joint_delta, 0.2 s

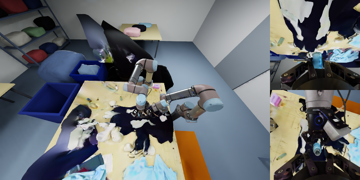R joints 110 -78 75 -88 -89 60, 501 -59 338, 0 0 -100, 63 78 0, 60. L joints 29 -80 122 -189 -71 -11, 499 -57 274, 67 -53 -51, 62 78 0, 38. Camera 751 66 1152, -46 -34 -82, -59 80 0

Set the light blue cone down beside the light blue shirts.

R500503464532500500499 L500500500501500500462
